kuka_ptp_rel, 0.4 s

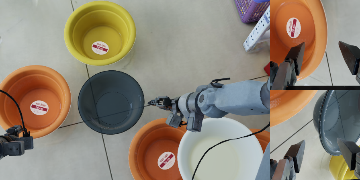R joints -155 -62 55 87 -15 2 15, 446 -83 156, 23 58 -79, 14 78 61, 54. L joints 87 -32 -28 -102 28 7 50, 346 400 158, 33 -13 -94, -94 0 -33, 55. Camera 92 10 1440, 31 -1 -95, -4 -100 0

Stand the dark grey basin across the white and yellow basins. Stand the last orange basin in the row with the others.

R: PTP_REL {A1 -1.16, A2 -1.95, A3 -0.39, A4 -1.53, A5 1.47, A6 -0.45, A7 0.80}
R: GRIP(54.9)
